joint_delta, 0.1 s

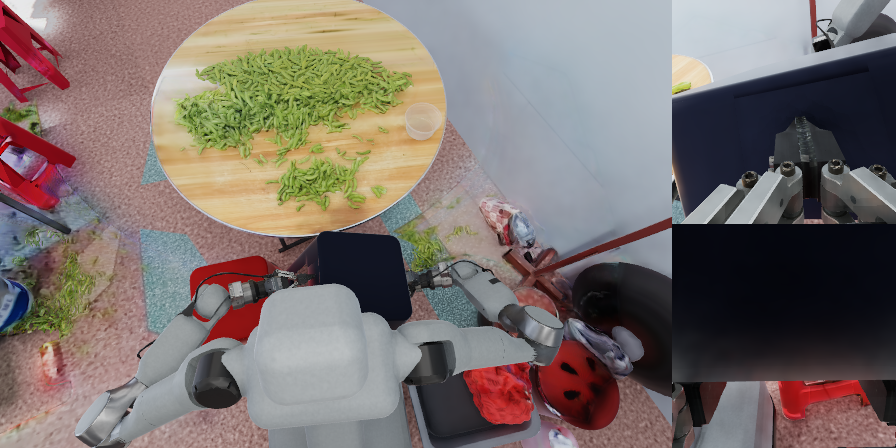R joints -60 23 -19 80 54 36 -71, 230 -195 648, -3 97 -25, 99 0 -15, 71. L joints 93 -30 -26 -131 -31 -4 41, 249 22 841, 21 -94 -25, -98 -19 -11, 0. Camera -6 -40 1935, 36 -2 -93, -9 -100 -1

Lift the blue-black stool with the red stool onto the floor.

R509495502515464488523499 L520484522526535457501500
